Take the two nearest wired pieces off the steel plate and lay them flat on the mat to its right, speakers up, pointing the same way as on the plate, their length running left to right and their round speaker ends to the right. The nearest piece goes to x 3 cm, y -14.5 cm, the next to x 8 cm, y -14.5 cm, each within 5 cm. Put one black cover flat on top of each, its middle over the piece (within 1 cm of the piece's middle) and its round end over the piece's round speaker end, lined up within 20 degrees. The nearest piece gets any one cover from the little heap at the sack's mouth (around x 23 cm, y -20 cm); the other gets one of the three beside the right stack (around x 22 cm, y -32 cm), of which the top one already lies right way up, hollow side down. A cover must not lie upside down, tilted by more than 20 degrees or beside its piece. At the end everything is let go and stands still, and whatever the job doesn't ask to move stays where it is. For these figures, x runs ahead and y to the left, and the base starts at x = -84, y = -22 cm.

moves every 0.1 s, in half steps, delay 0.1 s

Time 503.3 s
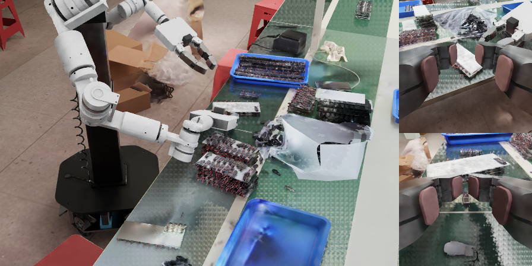C534 R528774691534543584592503461021e413707592 L508740731567546441432504426045e381731842 E500528

hold
R497488494502510500500
R495478489502518500500
R489482489502516500500
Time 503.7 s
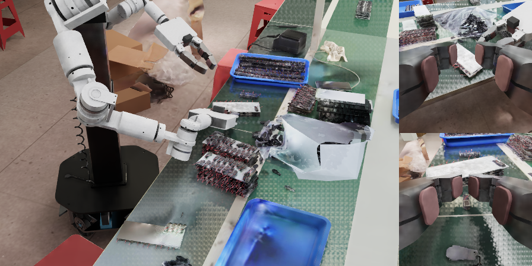C534 R528772692537543583590503457021e409707590 L508740731567546442433504426045e381731842 E500528

R487486488504522499500
R486488486504532499500
R473492488504534499500
R473492490504532497500
